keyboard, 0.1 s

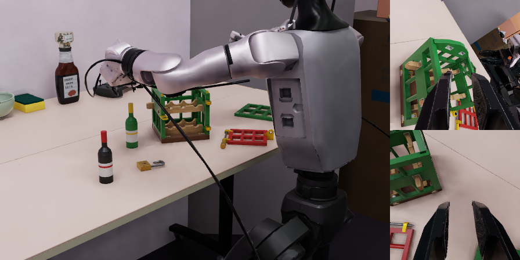R 92 334 1445, -80 60 4, 6 1 100, 25. L -106 293 1275, 37 24 90, 68 -73 -8, 19. Camera 466, 0 32 95, 100 0 0

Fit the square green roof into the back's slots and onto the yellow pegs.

R> d11 f6 w5 e2 l1 z3 L> x1
